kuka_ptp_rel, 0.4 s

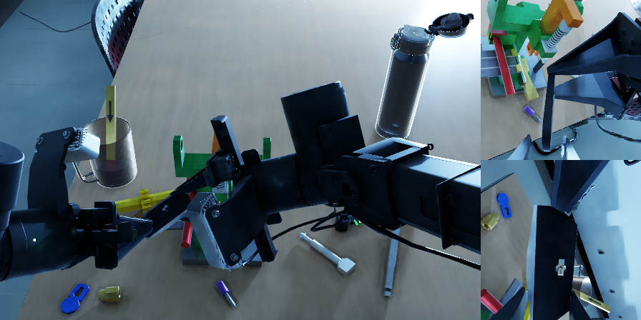R joints 30 99 72 -8 -44 -98, 344 38 185, 14 90 -42, 39 34 86, 28. L joints -34 65 48 -13 8 -26, 288 85 201, 64 -59 -50, -38 -80 47, 21. Camera -58 -41 600, 75 3 -65, 5 -100 0

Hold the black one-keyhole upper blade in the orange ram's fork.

R: GRIP(0.0)
L: PTP_REL {A1 -0.37, A2 2.63, A3 0.17, A4 2.55, A5 -0.27, A6 -0.16}
L: GRIP(19.7)
